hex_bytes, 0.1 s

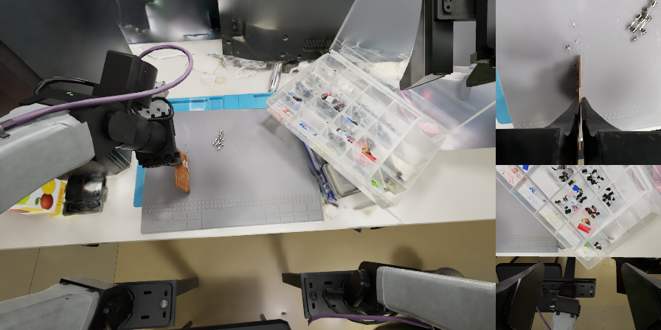R 256 235 227, -3 89 45, 100 0 7, 87. L -141 478 214, 15 92 36, 97 -21 12, 2. Camera 543, 2 92 39, 100 -3 0

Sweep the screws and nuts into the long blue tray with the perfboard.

8008008008008008000008108397A57EF80A841FFF
